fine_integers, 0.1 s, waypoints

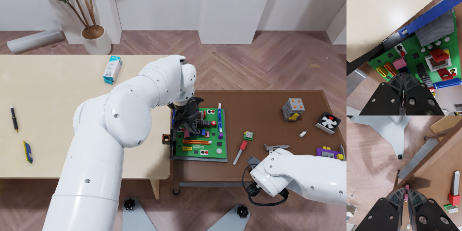R 333 -237 22, 21 -24 -95, 75 66 0, 6. L 482 11 58, -22 -26 -94, 86 -51 -6, 0. Camera 85 64 814, 51 3 -86, 5 -100 0
33343,-23718,2250,11693,25860,-1877,650,48155,1060,5847,25855,14843,-4932,0

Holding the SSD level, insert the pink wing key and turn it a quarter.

33349,-23717,2252,11921,25801,-1956,0,48085,1134,5445,25839,14882,-4960,0
